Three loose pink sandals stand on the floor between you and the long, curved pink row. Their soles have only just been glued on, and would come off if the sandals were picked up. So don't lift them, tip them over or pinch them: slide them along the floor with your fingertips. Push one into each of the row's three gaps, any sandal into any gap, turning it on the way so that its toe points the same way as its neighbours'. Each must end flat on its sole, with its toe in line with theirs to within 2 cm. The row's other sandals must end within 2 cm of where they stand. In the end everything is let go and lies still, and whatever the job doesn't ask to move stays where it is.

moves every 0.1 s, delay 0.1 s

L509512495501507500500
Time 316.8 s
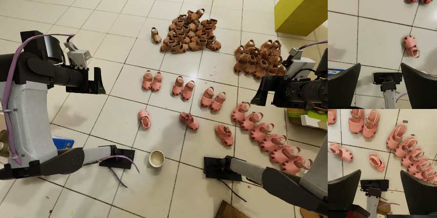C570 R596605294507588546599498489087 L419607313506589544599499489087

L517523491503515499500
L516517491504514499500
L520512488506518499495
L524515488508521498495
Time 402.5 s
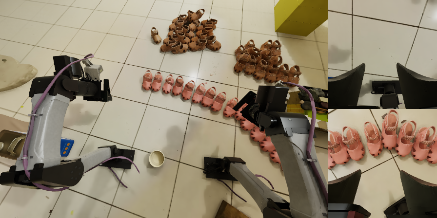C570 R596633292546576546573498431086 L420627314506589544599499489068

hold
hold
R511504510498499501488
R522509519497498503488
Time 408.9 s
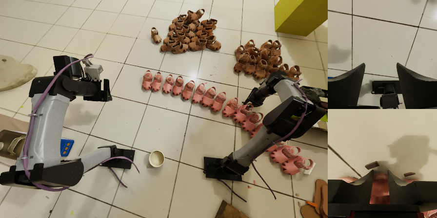C570 R633680320507599507578499438030 L420627314506589544599499489068

R489492497
R492493500
R496492501
R499494501
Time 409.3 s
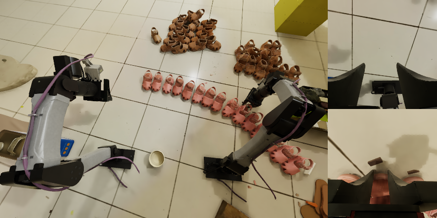C570 R630680319506600507580500439030 L420627314506589544599499489068

R501496500
hold
hold
hold
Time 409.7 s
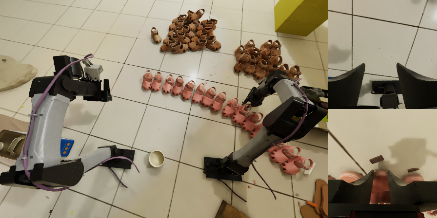C570 R631678319506599508580500439030 L420627314506589544599499489068

R504495504
R508489509501500499500
R511470515507500494500
R513457517512500490500
R511443512515501488500
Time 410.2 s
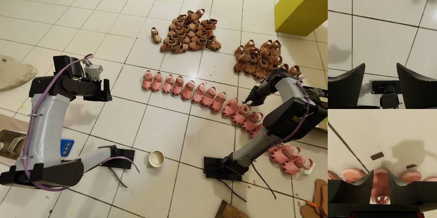C570 R631673320507599510580500439030 L420627314506589544599499489068

R509431511518500486500
R504430503517501486523
R499436496515501486523
R495441490513501487540
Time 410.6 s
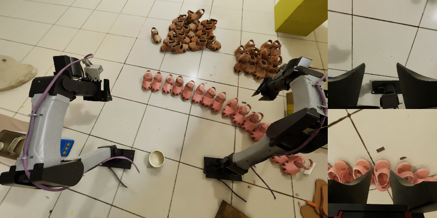C570 R632648322521593531580501440052 L420627314506589544599499489068

R493442486512501488534
R497463491508502492521
R502484497503502495500
R504504501499502498500
